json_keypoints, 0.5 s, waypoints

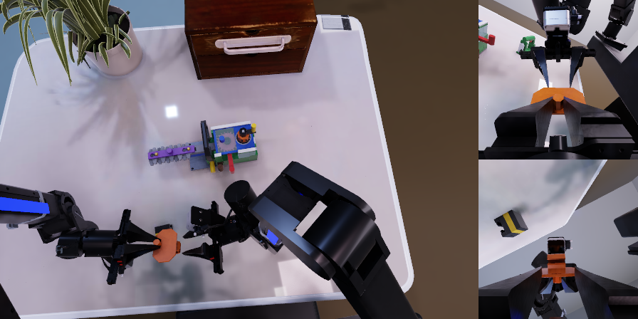R 221 93 118, -14 94 -30, -89 2 46, 40. L 235 163 137, -16 -95 -27, -90 3 43, 14. Camera 206 -40 759, 30 -3 -95, -16 -99 -2
{"right": {"points": [237.2, -20.3, 154.0, 247.6, 92.4, 104.0, 194.2, 93.5, 131.8]}, "left": {"points": [254.1, 277.1, 169.8, 219.2, 163.8, 144.6, 249.8, 162.7, 130.0]}}

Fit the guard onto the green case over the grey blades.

{"right": {"points": [316.1, -90.4, 215.3, 354.5, 5.0, 146.7, 305.8, 25.8, 174.3]}, "left": {"points": [309.7, 258.6, 181.3, 261.0, 164.6, 123.9, 278.0, 155.2, 128.4]}}
